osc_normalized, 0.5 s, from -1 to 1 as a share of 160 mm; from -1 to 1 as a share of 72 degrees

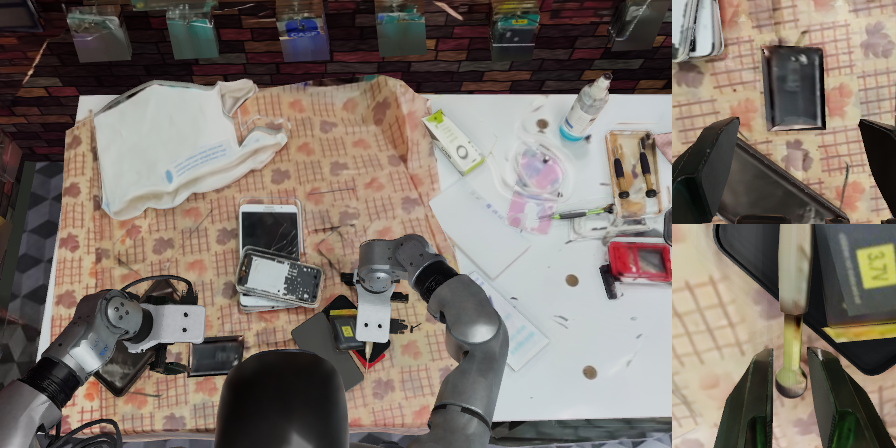R 288 -104 24, -8 1 -100, 15 99 -1, 17. L 218 178 101, -3 -43 -90, -100 6 1, 71. Camera -5 -28 1027, 40 -2 -92, -4 -100 0

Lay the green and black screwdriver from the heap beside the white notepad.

[-0.002, -0.021, 0.127, -0.004, -0.001, 0.009, 1.00, 0.000, 0.000, 0.000, 0.000, 0.000, 0.000, -0.76]
